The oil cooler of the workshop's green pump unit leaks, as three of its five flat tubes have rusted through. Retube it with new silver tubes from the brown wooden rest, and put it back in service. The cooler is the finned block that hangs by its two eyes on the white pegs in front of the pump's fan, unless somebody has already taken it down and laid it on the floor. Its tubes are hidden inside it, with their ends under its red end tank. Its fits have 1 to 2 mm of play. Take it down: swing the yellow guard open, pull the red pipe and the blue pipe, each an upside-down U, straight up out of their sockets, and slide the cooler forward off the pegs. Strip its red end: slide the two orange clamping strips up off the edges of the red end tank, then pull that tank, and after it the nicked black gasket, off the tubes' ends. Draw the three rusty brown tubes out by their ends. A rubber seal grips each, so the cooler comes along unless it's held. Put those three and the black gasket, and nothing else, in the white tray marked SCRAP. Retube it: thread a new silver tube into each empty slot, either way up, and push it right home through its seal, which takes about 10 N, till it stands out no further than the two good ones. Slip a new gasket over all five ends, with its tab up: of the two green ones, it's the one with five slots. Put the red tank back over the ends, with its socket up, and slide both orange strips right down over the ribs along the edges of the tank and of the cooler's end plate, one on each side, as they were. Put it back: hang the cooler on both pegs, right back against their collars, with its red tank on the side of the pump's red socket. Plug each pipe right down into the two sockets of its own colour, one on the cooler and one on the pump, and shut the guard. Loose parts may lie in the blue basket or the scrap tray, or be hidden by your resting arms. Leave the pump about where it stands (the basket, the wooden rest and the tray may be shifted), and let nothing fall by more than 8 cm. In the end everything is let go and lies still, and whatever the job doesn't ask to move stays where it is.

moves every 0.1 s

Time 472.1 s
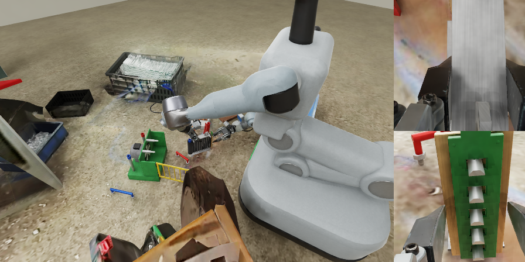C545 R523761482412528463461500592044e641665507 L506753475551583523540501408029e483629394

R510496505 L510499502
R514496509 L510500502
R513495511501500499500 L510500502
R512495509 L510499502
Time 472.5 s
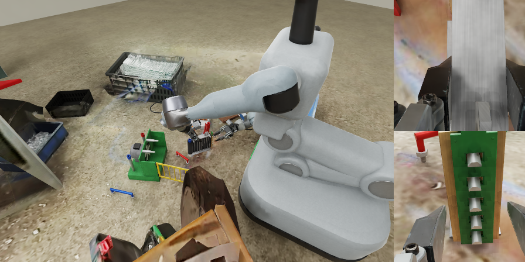C545 R528760484412529463461501592044e645663508 L506753475551583523540501408029e483629394

R511495509e513494498 L510499502
R506496512501501499500e511496496 L510500502
R501497515501503498500 L510500502
R497495516501503498500 L510499502
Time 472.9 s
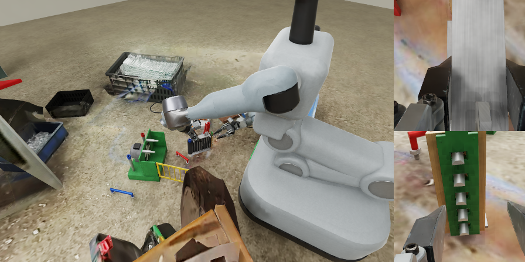C545 R530758488412531465463501593044e649661508 L506753475551583523540501408029e483629394

R498496517501503498500 L510499502
R498496517501503498500 L510500502
R499497512 L510500502
R499497512501502499500e505499497 L510499502
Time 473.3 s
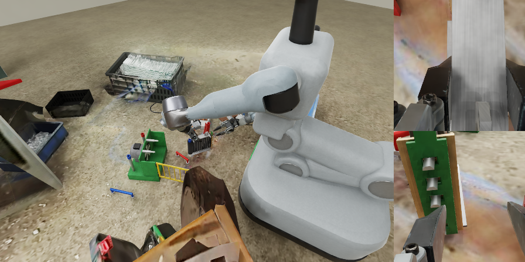C545 R529757494411533468467501594044e650660509 L506753475551583523540501408029e483629394

R498498514501502498500e505499496 L510499502
R497497515501502498500 L510500502
R497496514501502498500 L510500502
R499497513501502498500 L510499502
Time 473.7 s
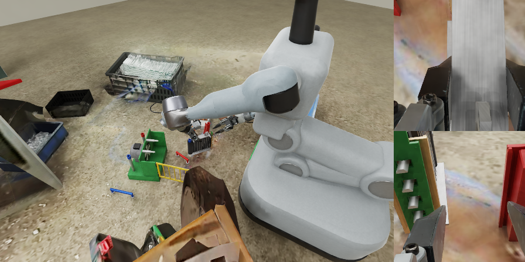C545 R528757498411535471469501595044e651659509 L506753475551583523540501408029e483629394

R499497512501502499500 L510499502
R499498510 L510500502
R499498510501502499500 L510500502
R499498510e503499498 L510499502
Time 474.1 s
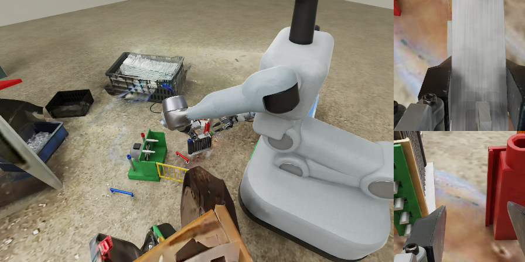C545 R528756502411537474472500596044e652658510 L506753475551583523540501408029e483629394

R499497509500501499500e503500497 L510499502
R499499508500501499500 L510500502
R498499506 L510500502
R498498506501501499500 L510499502
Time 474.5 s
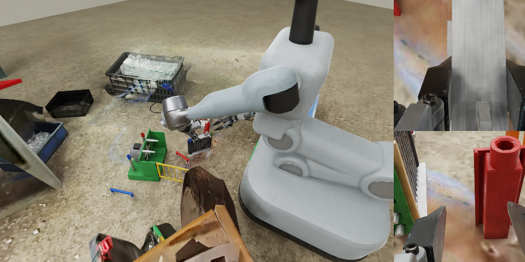C545 R528756504411538475473501596044e653658509 L506753475551583523540501408029e483629394

R498498507 L510499502
R499497507501501499500 L510500502
R500499507 L510500502
R499498507 L510499502
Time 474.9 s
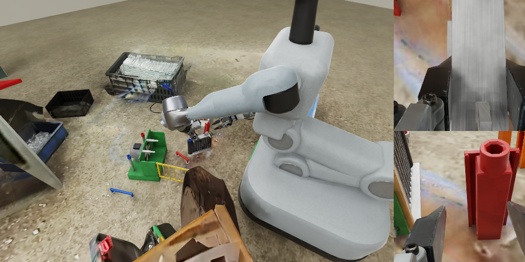C545 R527755506411539476474501597044e653658509 L506753475551583523540501408029e483629394

R499499508500501499500 L510499502
R499499508 L510500502
R498498508501501499500e502500498 L510500502
R498497508e502500498 L510499502
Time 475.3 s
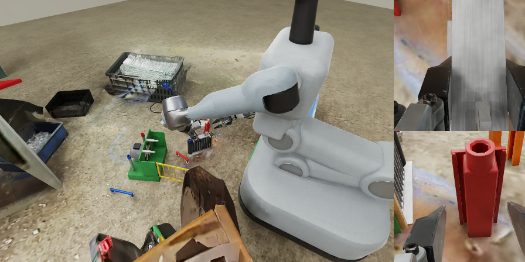C545 R527755509411540478476501597044e653657509 L506753475551583523540501408029e483629394

R499497505 L510499502
R500499502 L510500502
L510500502
L510499502
L510499502
L510500502
L510500502
L510499502
L510499502
L510500502
L510500502
L510499502
L510499502
L510500502
R496502499 L510500502
R492504499 L510499502
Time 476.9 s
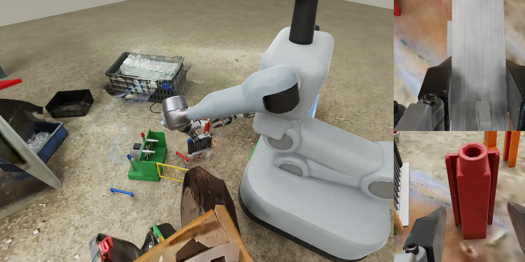C545 R526755510411541478476500597044e653658509 L506753475551583523540501408029e483629394

R490504498 L510499502
R492504497 L510500502
R493504497500501500500 L510500502
R493504497 L510499502
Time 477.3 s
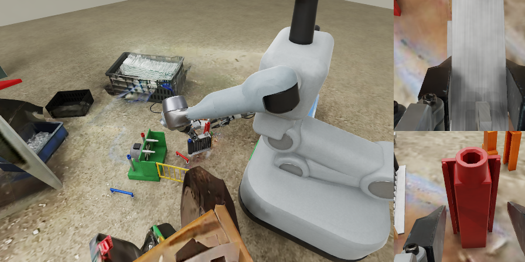C545 R523756509411540478476500597044e651660508 L506753475551583523540501408029e483629394

R494504497 L510499502
R494504498 L510500502
R495504498 L510500502
R495503498 L510499502
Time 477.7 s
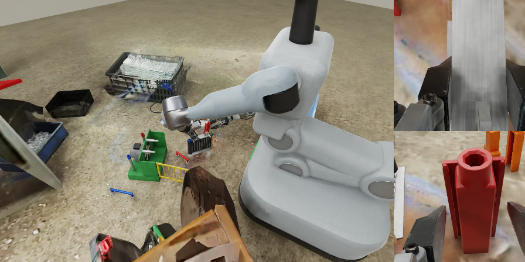C545 R521757508411540478477500597044e649661508 L506753475551583523540501408029e483629394

R495503499 L510499502
R495503498 L510500502
R495503498 L510500502
R495503498 L510499502
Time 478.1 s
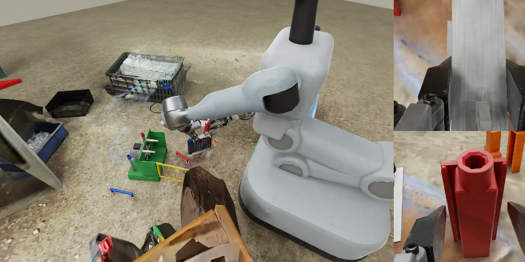C545 R519758508411540478477500597044e648662507 L506753475551583523540501408029e483629394

R495503498 L510499502
R495504498 L510500502
R495504498 L510500502
R495503498 L510499502
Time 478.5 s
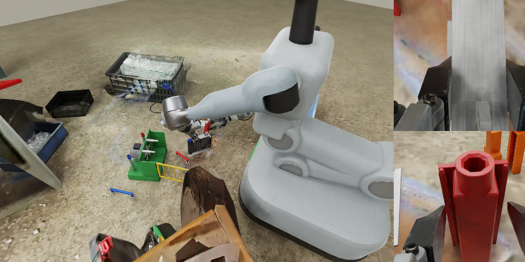C545 R518758508411540479477500597044e646663507 L506753475551583523540501408029e483629394

R496502498 L510499502
R498501499500500500460 L510500502
R499501499500500500460 L510500502
R500501499500500500468 L510499502
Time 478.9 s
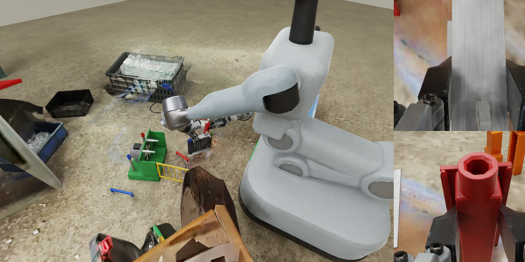C545 R517759507411540479477500597026e646663507 L506753475551583523540501408029e483629394

R499501499500500500476 L510499502
R499501499500500500475 L510500502
R500501499500500500475 L510500502
L510499502
L510499502
L510500502
L510500502
L510499502
L510499502
L510500502
L510500502
L510499502
L510499502
L510500502
L510500502
L510499502
R502496498 L510499502
R503490496500499499490 L510500502
R504485496 L510500502
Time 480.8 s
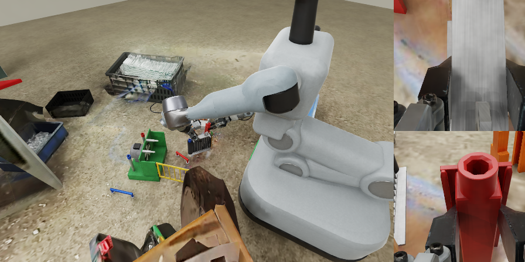C545 R518758506412542478476501597026e648662507 L506753475551583523540501408029e483629394

R502481498501499500490 L510499502
R501480498 L510499502
R504483496500499501490 L510500502
R506487493500498501490 L510500502
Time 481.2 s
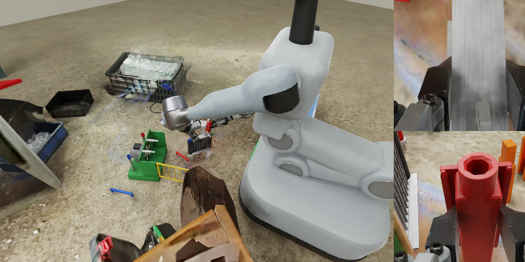C545 R520753504413543476474501597026e652658509 L506753475551583523540501408029e483629394

R508491492501498500490 L510499502
R508491492501498499490 L510499502
R508490492500498499490e508488510 L510500502
R508490492500497500490e507488510 L510500502
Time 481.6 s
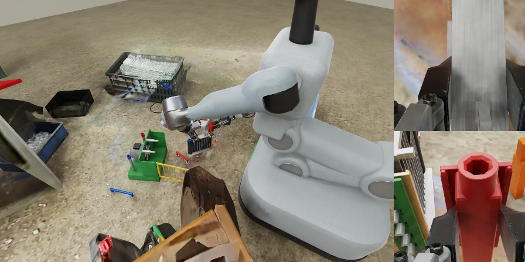C545 R524751500414545474471500596026e655655511 L506753475551583523540501408029e483629394

R508490491 L510499502
R508494489500498500490 L510499502
R508498489501498499490 L510500502
R508500491501498499490 L510500502
